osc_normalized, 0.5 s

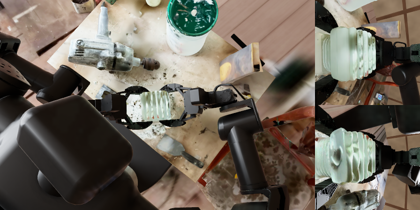R 241 -28 182, -60 66 -45, 74 67 -1, 96. L 224 -9 181, 59 -65 -48, -74 -67 1, 96. Camera 160 -88 1017, 10 8 -99, 62 -78 0

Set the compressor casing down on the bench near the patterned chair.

[-0.001, 0.000, 0.034, 0.001, 0.001, 0.003, -0.04, -0.001, 0.000, 0.033, 0.004, 0.003, -0.001, -0.04]
